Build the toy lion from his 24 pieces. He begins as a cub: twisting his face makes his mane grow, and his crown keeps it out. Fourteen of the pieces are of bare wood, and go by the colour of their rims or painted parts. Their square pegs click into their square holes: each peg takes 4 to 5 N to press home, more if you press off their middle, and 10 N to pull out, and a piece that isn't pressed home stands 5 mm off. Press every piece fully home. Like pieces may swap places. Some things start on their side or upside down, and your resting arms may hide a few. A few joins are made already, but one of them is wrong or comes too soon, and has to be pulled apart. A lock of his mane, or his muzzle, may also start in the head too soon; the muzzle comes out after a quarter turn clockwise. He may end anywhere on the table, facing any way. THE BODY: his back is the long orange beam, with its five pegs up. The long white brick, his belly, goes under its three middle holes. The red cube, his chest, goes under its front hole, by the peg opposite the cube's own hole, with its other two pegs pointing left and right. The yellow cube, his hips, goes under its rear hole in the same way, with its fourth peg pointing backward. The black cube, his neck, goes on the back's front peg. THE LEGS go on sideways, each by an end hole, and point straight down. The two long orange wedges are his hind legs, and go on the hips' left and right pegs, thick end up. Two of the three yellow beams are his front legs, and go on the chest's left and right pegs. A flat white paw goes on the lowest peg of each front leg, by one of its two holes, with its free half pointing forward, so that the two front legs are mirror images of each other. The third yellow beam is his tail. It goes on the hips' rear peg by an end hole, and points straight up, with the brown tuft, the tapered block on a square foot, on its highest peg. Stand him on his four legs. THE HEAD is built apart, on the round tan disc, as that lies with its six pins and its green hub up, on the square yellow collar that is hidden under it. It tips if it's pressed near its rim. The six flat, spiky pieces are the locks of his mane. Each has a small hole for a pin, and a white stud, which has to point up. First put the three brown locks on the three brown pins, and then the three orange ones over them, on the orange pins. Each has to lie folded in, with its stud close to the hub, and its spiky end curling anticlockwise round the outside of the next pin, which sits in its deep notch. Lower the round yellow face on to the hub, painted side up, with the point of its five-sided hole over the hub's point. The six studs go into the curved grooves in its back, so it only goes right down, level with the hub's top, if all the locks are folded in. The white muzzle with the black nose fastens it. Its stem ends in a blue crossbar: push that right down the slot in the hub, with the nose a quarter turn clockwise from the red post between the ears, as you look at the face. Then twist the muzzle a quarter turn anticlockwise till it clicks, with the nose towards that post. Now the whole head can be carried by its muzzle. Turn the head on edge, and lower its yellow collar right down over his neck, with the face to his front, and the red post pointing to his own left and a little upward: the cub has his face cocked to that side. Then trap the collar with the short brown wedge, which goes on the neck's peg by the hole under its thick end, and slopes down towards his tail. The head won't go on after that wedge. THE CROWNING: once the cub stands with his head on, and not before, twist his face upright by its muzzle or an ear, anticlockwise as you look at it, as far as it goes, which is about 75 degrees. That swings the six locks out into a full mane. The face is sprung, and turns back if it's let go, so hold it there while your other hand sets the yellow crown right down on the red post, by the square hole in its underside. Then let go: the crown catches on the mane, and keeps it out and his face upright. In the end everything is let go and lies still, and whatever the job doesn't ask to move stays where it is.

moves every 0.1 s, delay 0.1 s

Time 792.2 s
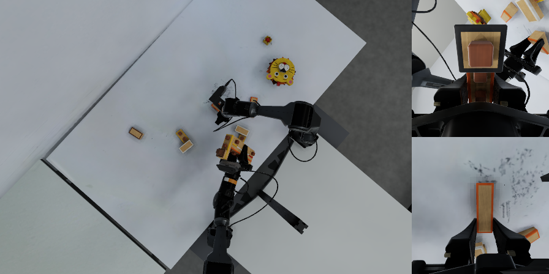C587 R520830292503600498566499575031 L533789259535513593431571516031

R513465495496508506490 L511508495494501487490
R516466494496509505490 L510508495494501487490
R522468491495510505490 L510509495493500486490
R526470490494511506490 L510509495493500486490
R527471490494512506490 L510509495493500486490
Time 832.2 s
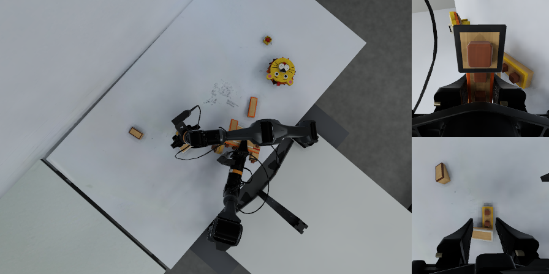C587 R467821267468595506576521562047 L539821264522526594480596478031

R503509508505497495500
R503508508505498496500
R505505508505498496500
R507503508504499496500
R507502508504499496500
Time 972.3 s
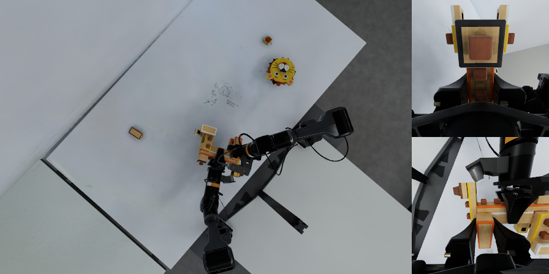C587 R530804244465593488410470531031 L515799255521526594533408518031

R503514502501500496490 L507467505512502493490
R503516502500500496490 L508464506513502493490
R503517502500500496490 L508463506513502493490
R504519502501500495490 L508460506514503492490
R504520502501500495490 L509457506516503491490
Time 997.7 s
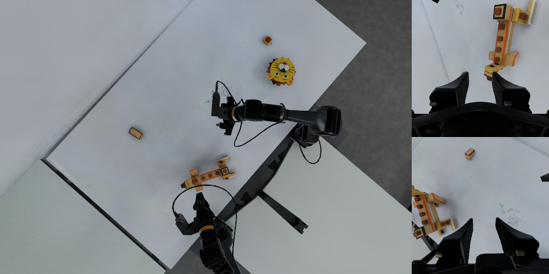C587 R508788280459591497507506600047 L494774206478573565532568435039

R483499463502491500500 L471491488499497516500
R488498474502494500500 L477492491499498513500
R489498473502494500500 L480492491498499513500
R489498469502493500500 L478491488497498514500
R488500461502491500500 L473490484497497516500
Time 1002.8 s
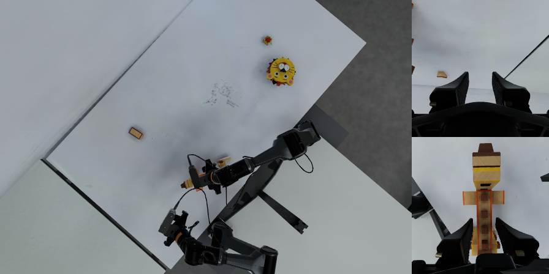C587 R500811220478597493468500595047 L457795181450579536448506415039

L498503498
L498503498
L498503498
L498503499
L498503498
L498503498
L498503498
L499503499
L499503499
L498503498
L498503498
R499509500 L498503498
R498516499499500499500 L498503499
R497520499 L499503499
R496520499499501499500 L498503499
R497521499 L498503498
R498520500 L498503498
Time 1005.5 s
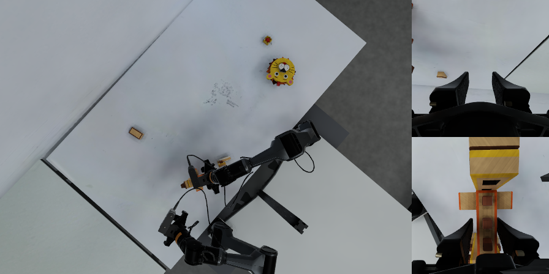C587 R498819219477597492468500595047 L456796181450579536448506415039

R500510501 L499502498
R500510501 L499502498
R500510501 L499502499
R500510501 L499502499
R499509501 L499502499
R499509501 L499502498
R500508501 L499502498
R500506501 L499502499
R500506501 L499502499
R500506501 L499502499
R500505500 L499502498
R500505500 L499502498
R500505500 L499502499
R500505500 L499502499
R500505500 L499502499
R500505500 L499502498
R500505500 L499502498
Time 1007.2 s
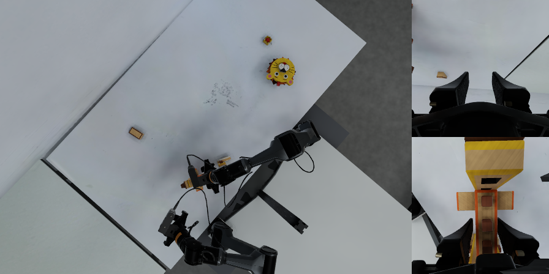C587 R498820220478597492469500595047 L456796181450579536448506415039

R500504500 L499502499
R500502500 L500502499
L499502499
L499502498
L499502498
R501501500500500500460 L499502499
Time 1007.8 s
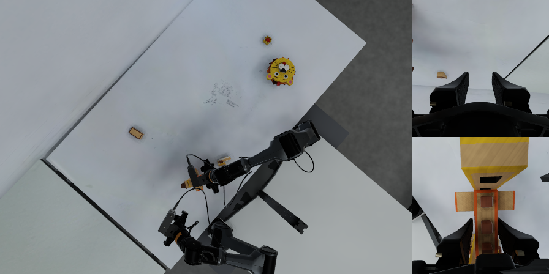C587 R498821220478597492469500595047 L456796181450579536448506415039

R500501500500500500460 L500502499
R500500500500500500467 L500502499
R500500500500500500470 L499502499
R500500500500500500469 L499502499
R500500500500500500469 L499502499
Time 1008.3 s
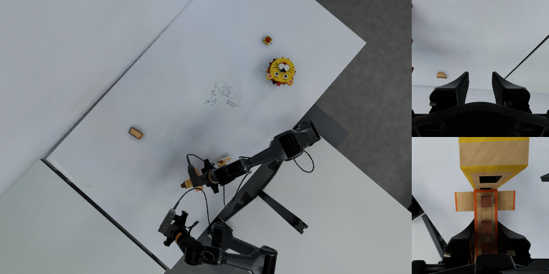C587 R498821220478597492469501595031 L456796181450579536448506415039

R498486505500501501490 L499502499
R495471510499503501490 L500502499
R490469522499507501490 L500502499
R485468532499510502490 L500502499
R483472533500510503490 L500502499
R484475536500511503490 L500502499
R484477539500512503490
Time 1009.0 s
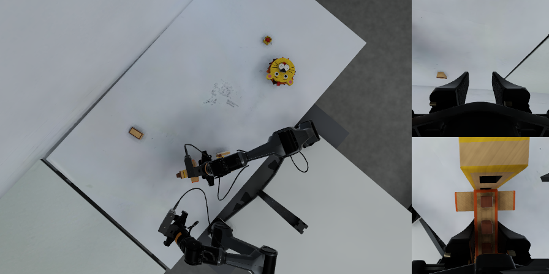C587 R494816230480598495479501598031 L456796181450579535448506415039

R485479541500512503490
R488482530500509503490
R489483532500509504490
R489484536500510504490
R488483541500512504490
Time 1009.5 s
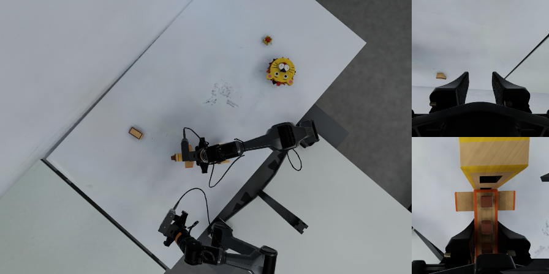C587 R489813244480598497494502600031 L456796180450579535448505415039

R490483532500509504490
R491483534501509504490
R492485537501510504490
R491485542501512505490
R493485532501509505490
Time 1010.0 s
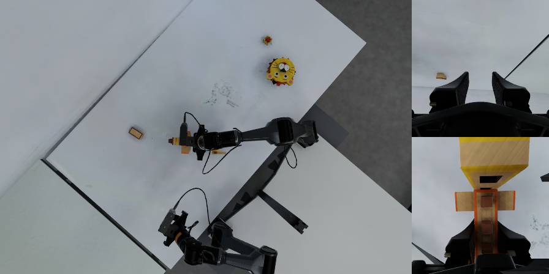C587 R486813258480598500508502600031 L456796180450579535448505415039

R493485534501509505490
R494485538501510505490
R494484543501512505490
R494484533501509505490
R495484535502509506490
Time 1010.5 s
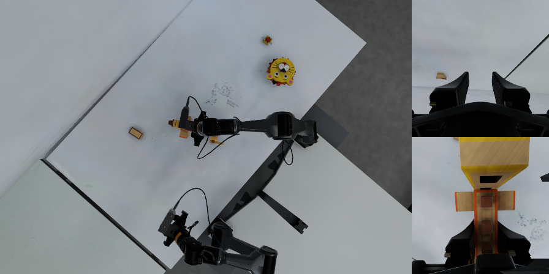C587 R485813273480598503523502597031 L456796180450579535448505415039

R497485537502510505490
R498485543502512505490
R498484534502509505490
R499484536502509505490
R500484539502510505490
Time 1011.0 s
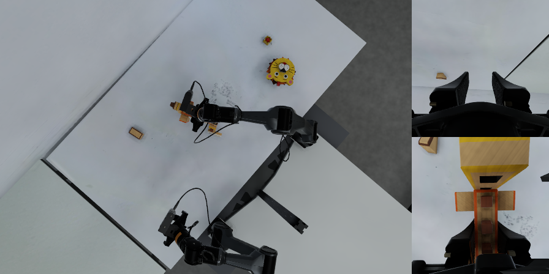C587 R486814288480598506537502593031 L456796180450579535448505415039

R501484543502511506490
R500484533502509505490
R502484535503509505490
R503484537503510505490
R505484542503511505490
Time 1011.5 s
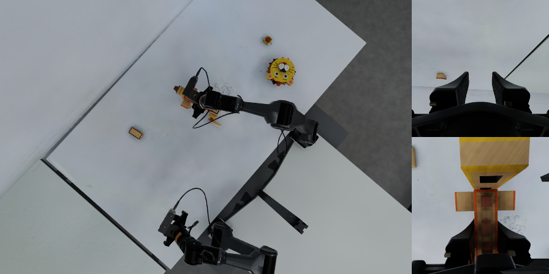C587 R488814302481598509549502587031 L456796180450579535448505415039

R503483534503509505490
R505483536503509505490
R507483539503510505490
R509484543503511505490
R506484533504509505490
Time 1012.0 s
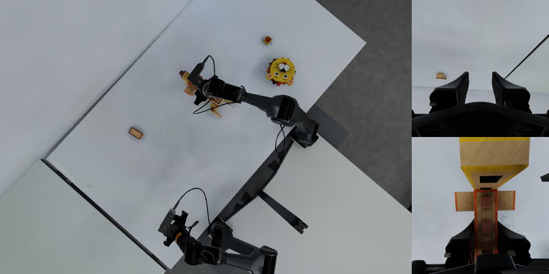C587 R492814316482598512560502580031 L456796180450579535448505415039

R508485533504509505490
R510485536503510504490
R514487540503511504490
R511486532503509503490
R512488532503509503490
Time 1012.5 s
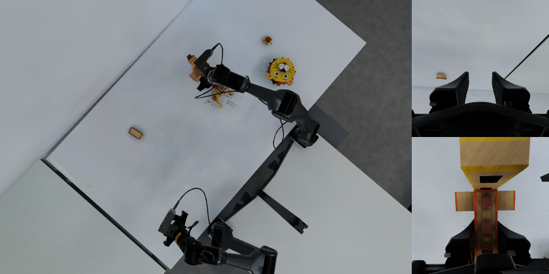C587 R497814330483597515571502570031 L456796180450579535448505415039

R514490534503510502490
R517491538503511502490
R513489531503509502490
R516489531503509502490
R517489531503509501490
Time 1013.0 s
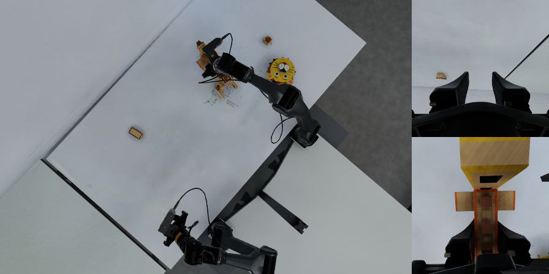C587 R504816343486598517580501559031 L456796180450579535448505415039

R516490529503509501490
R513490525503507501490
R511492520503505501490
R508493516503504502490
R506494514504504502490
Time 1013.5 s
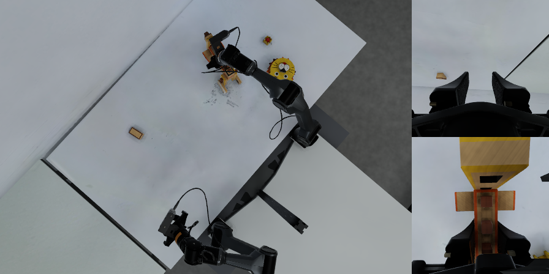C587 R509818351489598517586501551031 L456796180450579535448505415039

R505495512504503502490
R503494510503502502490
R501494509503501502490
R500495507504501502490
R499497506503500502490
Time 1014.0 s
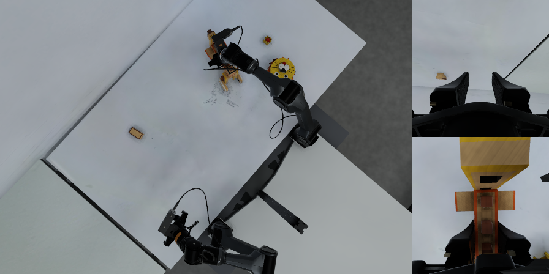C587 R511821354489598518588501548031 L456796180450579535448505415039

R500500505503500501490
R501499504
R501498504
R502498503
R502498503
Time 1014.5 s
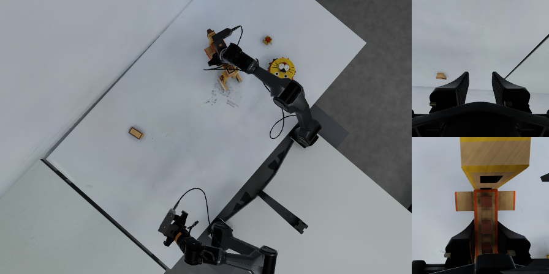C587 R511821355488597519588501548031 L456796180450579535448505415039

R502498503
R502498503
R502498503
R502498503
R501498502
R501498502
R501498502
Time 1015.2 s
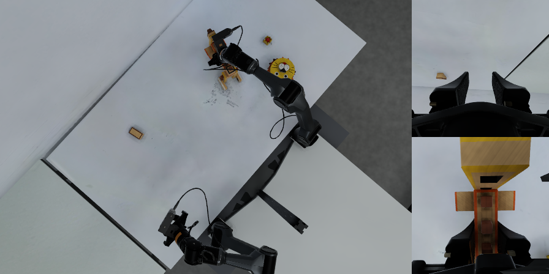C587 R511821355488597520588501548031 L456796180450579535448505415039

R501498501
R501498501
R501498501
R501498501
R501498501
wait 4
R500499501500500500518
R500499501500500500518
R500499501500500500514
R498499499
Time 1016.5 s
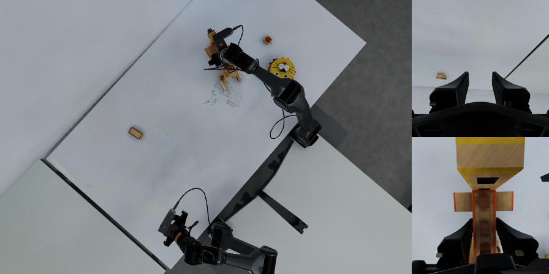C587 R512821356489597521588500547047 L456796180450579535448505415039

R497499498
R497499498
R497499498
R497483495500499502500
R498468492500499503500
R501452495503501507500
R502443498506502511500
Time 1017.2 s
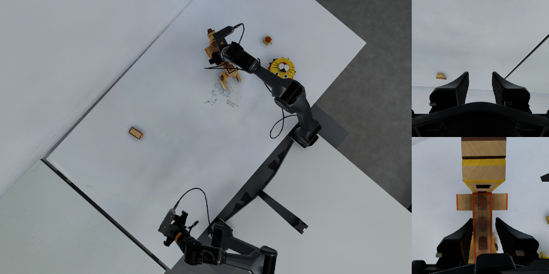C587 R512815356487597523588500547047 L456796180450579535448505415039

R503439500508503515505
R503438501510504518505
R505439501510504519500
R508441500510504520500
R512449499507506519500
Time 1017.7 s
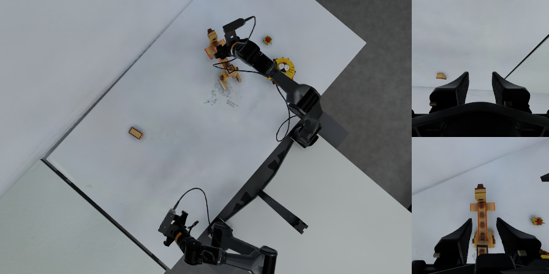C587 R513788357469587537588512546051 L456796180450579535448505415039

R515456499505508518500
R519473501499511516500
R523485502494514515500
R525495503490515515500
R526499502489516515500
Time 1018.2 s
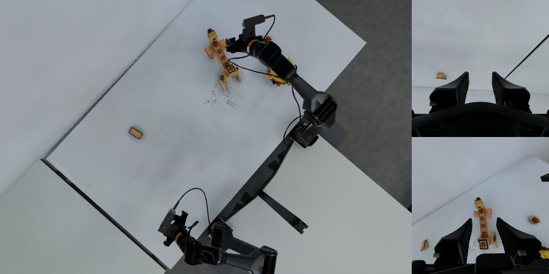C587 R522772359456577546589530535051 L456796180450579535448505415039

R525500502489516515500
R525500501489517515500
R525500501489517515500
R525500500490517515500
R524500499490517516500
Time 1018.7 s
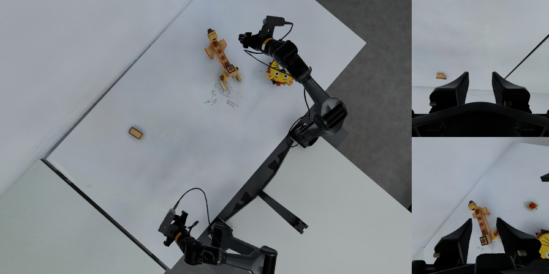C587 R534770361453575547587548509051 L456796180450579535448505415039

R524500498490517516500
R523500498490516516500
R523500498490516516500
R523501497491517516500
R523501496491517516500
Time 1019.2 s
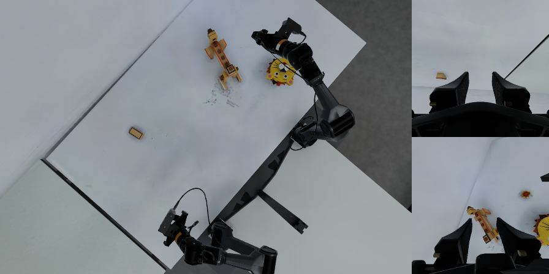C587 R546769361451572550575564483051 L456796180450579535448505415039

R522503496491517516500
R521504497490517515500
R520512497488516513500
R520519497485515511500
R518527496483515509500
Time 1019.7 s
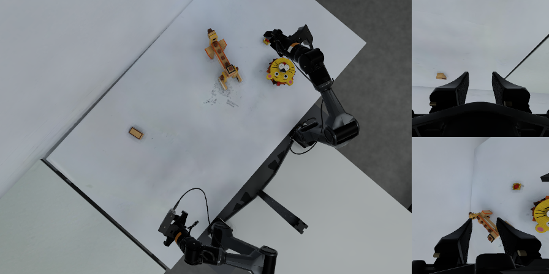C587 R557770361451569553557571459051 L456796180450579535448505415039

R517532495481514508500
R517533493480514508500
R517533492479514507500
R516533491479514507500
R516533491479515507500
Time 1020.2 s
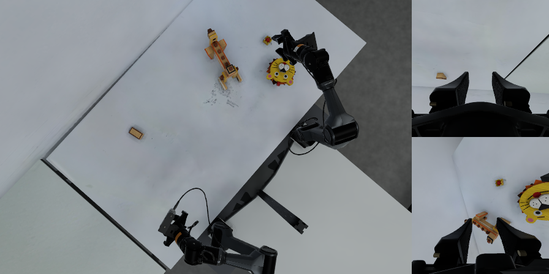C587 R566780360454576547540564434051 L456796180450579535448505415039

R515533490479515508500
R515533489478515508500
R514532487479515508500
R513531486479515508500
R512529486479515508500
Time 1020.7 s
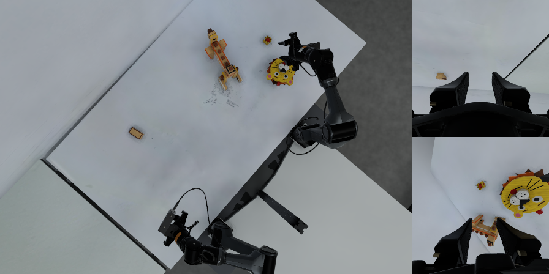C587 R574791357456582537519549415051 L456796180450579535448505415039

R512528485479515508500
R511527484479516509500
R510526483479516509500
R509524483479516509500
R508523483480516509500
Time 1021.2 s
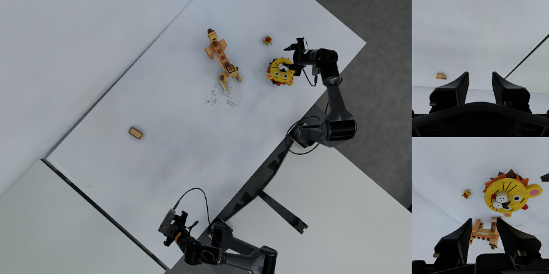C587 R581800352456585527497529404051 L456796180450579535448505415039

R504518487485511507500
R502516487486510506500
R501515488486510506500
R502515487486510506500
R500513489488508506500
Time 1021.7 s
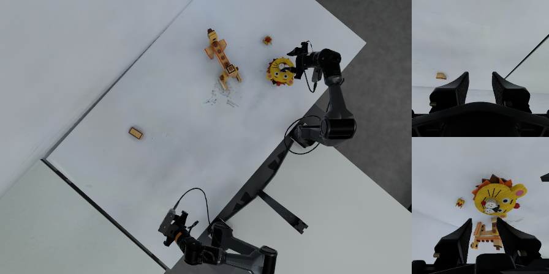C587 R585804348454586521481514403051 L456796180450579535448505415039

R498513491490506505500
R497514493491505505500
R497515493491505504500
R497515493492506504500
R497513494493505504500
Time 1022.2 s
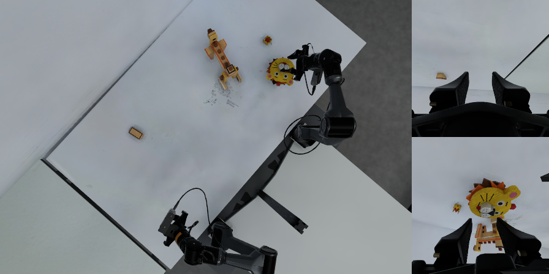C587 R586808346452586518474505404051 L456796180450579535448505415039

R497510496494504504500
R497508497495503503500
R497507498496503502500
R497506498496502502500
R497506497496502502500
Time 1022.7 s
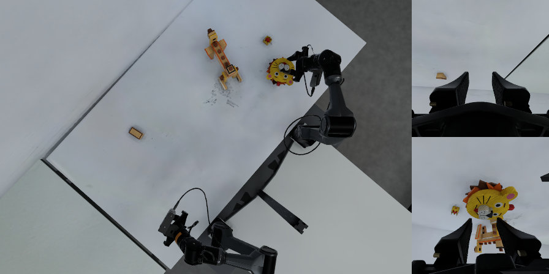C587 R586809345452586516472502404051 L456796180450579535448505415039

R497506497496502502500
R497506498496502502500
R497506498496502502500
R497506497496502502500
R497506497496502502500
R497506498496502502500
R497506498496502502500
R497506498496502502500
R497506498496502502500
R497506498496502502500
R497505498497501502500
R498503498
R499501498
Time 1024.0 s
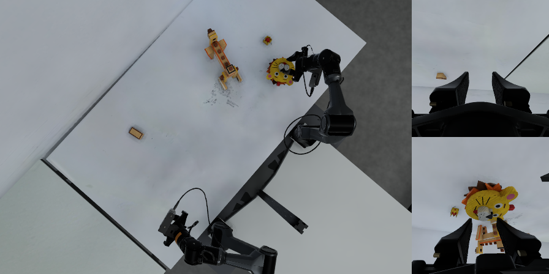C587 R585811345451586515470499405051 L456796180450579535448505415039

hold
hold
R498504499
R495507499500499500500
R494510500
R495510501
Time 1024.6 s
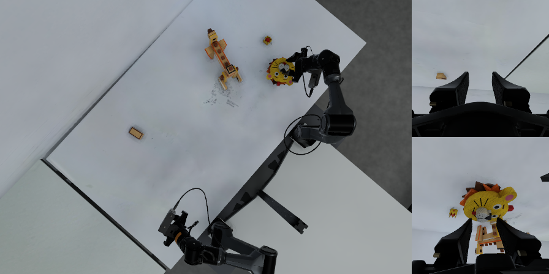C587 R585812344451586514470498405051 L456796180450579535448505415039

R496507501501498500500
R496507501
R495507500
R495507500
R496506500
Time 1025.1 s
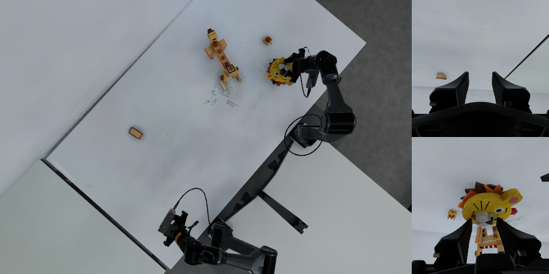C587 R583815344451586514470499405051 L456796180450579535448505415039

R497505500
R497504500
R498502500
R498501500
R498501500
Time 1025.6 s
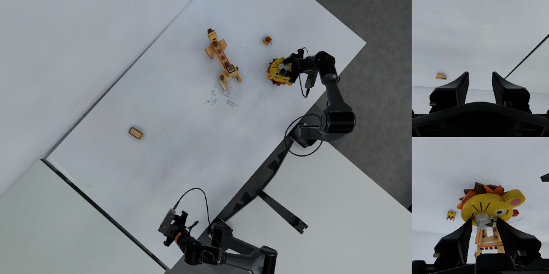C587 R583816345451586515470499405051 L456796180450579535448505415039

R498501499
R498501499
R498501499
R498501499
R498501499
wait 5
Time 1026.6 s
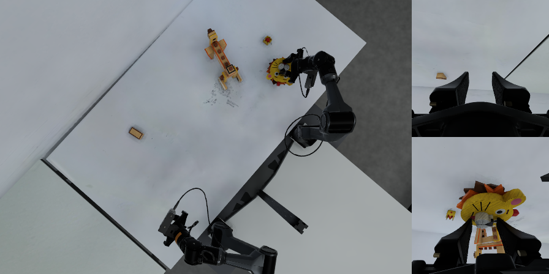C587 R582816345450586514471500404051 L456796180450579535448505415039

R500501500500500500460
R500501500500500500460
R502501501500500500462
R502501500500500499467
R502501500500500499467
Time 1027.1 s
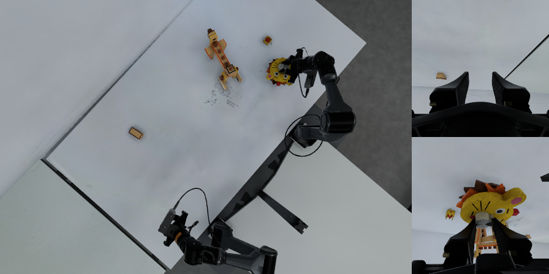C587 R582816345450585515472500404034 L456796180450579535448505415039

R502501500500500500467
R502501500
R502501500
R502501500
R502501500
R502501500
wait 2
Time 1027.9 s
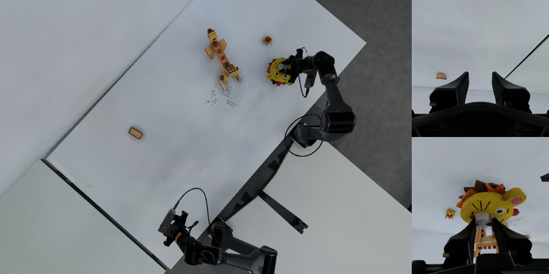C587 R582816345450585515472500404034 L456796180450579535448505415039

hold
R502495500
R503489501500501499490
R502486501
R502482501
R501478502
R500475504
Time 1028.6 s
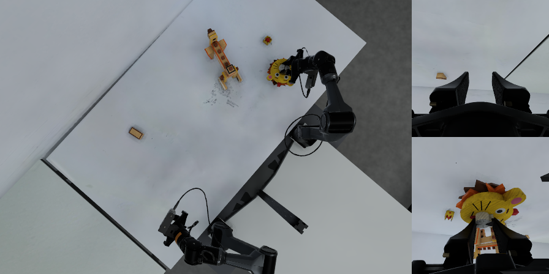C587 R583816343451586512473498404034 L456796180450579535448505415039

R500477504504501500490
R500481504504501500490
R500484504504501500490
R500485505503501501490
R500485505504501501490
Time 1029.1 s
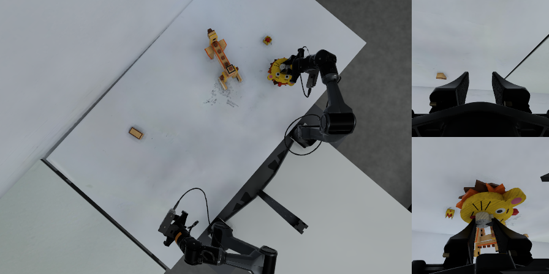C587 R583813343451586512473497404034 L456796180450579535448505415039

R500485505504501500490
R499486505504501500490
R499486505504501501490
R499486505504501501490
R499486505504501500490
R499486505504501500490
R499486505504501501490
R499486505504501501490
R499486505504501500490
R499486505504501500490
R499485505504501501490
R499485505504501501490
R499486505504501501490
R499486505504501501490
R499486505504501500490
R499486505504501500490
R499485505504501501490
R499486505504501501490
R499486505504500500490
R499486505504500500490
R501479505507497498490
R503472506510493496490
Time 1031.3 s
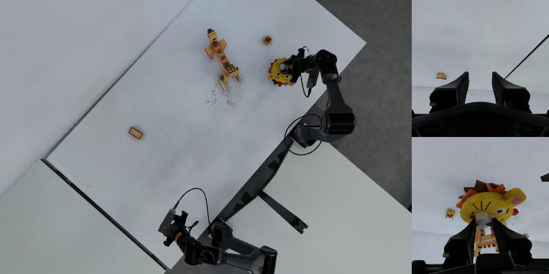C587 R583813343451586512472497404034 L456796180450579535448505415039

R506469506513488494490
R507469505515485492490
R509472505516483490490
R511472505516483489490
R512472506516483488490
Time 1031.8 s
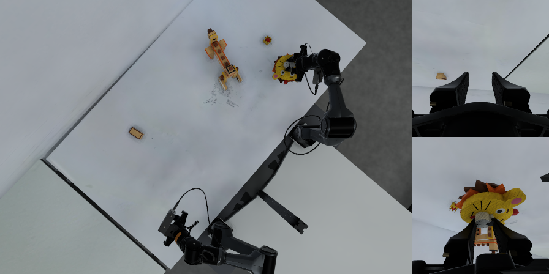C587 R586807345457589515488511401034 L456796180450579535448505415039

R512471506516483487490
R512471506516483487490
R513470506517483487490
R513469506517483487490
R514468506516482486490
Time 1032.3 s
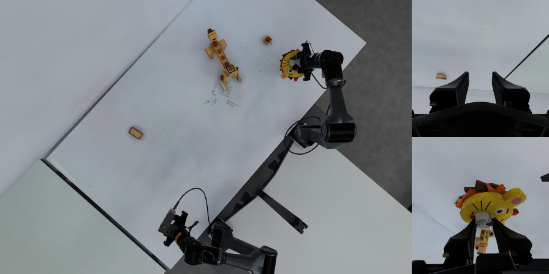C587 R591801346467592520514526405034 L456796180450579535448505415039

R514467507516483485490
R514466506516483485490
R515465506516484485490
R515464505516484485490
R516463505516484484490
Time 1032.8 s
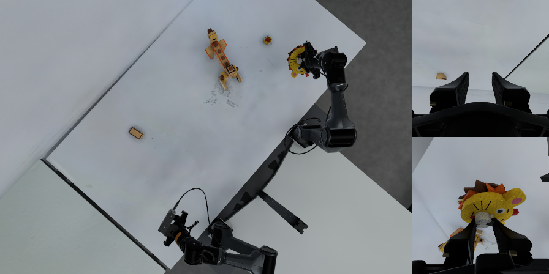C587 R596794347478594527542534416034 L456796180450579535448505415039

R516462505516484483490
R516461504515484483490
R515460503515484483490
R510466499513484483490
R505472495511484483490
